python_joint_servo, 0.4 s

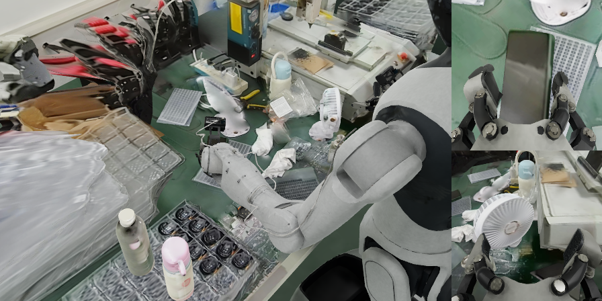R joints -127 -67 94 -135 -73 5 13, 359 -244 195, 96 15 -25, 15 -99 1, 120. L joints 66 -77 -83 -71 84 -33 -31, 562 217 40, 66 -39 -64, -58 -81 -9, 83. Camera -245 772 1075, 55 -41 -72, -60 -80 0
right.servo_j([-2.222, -1.161, 1.632, -2.360, -1.268, 0.095, 0.223])
right.gripper.move(0.120)
left.servo_j([1.145, -1.341, -1.446, -1.237, 1.462, -0.582, -0.543])
left.gripper.move(0.083)

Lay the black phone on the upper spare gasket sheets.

left.servo_j([1.141, -1.217, -1.321, -1.207, 1.427, -0.736, -0.412])
left.gripper.move(0.043)
